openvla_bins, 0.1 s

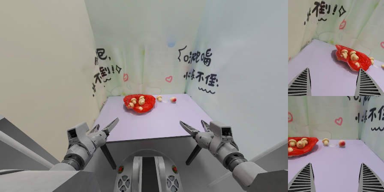R 286 158 499, -1 -21 98, 100 -3 0, 119. L -217 161 498, 3 -21 98, 94 -33 -10, 119. Base. Camera 583, -1 -84 -55

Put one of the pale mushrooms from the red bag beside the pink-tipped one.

128 128 128 128 128 128 253 128 128 128 128 128 128 253 132 129 128
